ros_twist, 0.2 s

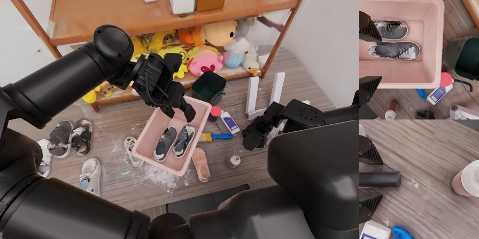R 281 -195 21, -5 -14 -99, 82 56 -12, 54. L 355 141 249, -3 -24 -97, -54 -81 22, 62. Camera 70 200 781, 46 -9 -88, -19 -98 0

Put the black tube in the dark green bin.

right_twist: {linear: {x: -0.002, y: -0.002, z: -0.001}, angular: {x: 0.01, y: -0.01, z: 0.00}}
right_gripper: {position: 0.013}
left_twist: {linear: {x: 0.000, y: 0.000, z: 0.000}, angular: {x: 0.00, y: 0.00, z: 0.00}}
left_gripper: {position: 0.063}
